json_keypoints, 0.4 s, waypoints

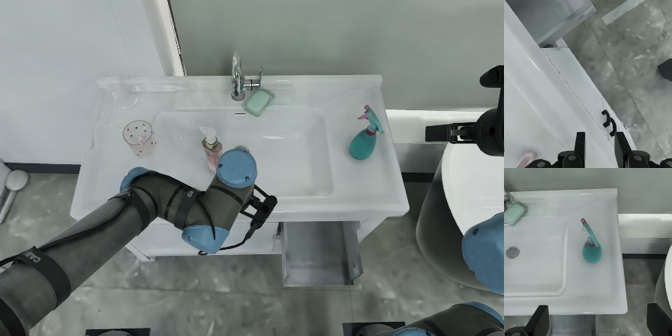R 378 -389 431, 51 1 -86, 0 -100 -2, 87. L 351 28 100, 5 4 -100, -82 57 -2, 29. Camera 36 0 972, 46 -2 -89, -2 -100 1
{"right": {"points": [316.5, -390.1, 534.4, 377.9, -335.1, 432.0, 377.7, -442.0, 430.4]}, "left": {"points": [344.3, 23.2, 219.9, 330.4, 41.5, 99.6, 371.0, 13.7, 100.8]}}

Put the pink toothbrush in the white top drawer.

{"right": {"points": [316.5, -390.1, 534.4, 377.9, -334.8, 432.1, 377.7, -442.4, 430.4]}, "left": {"points": [362.5, 74.5, 280.1, 335.3, 84.9, 160.4, 387.1, 65.3, 159.8]}}
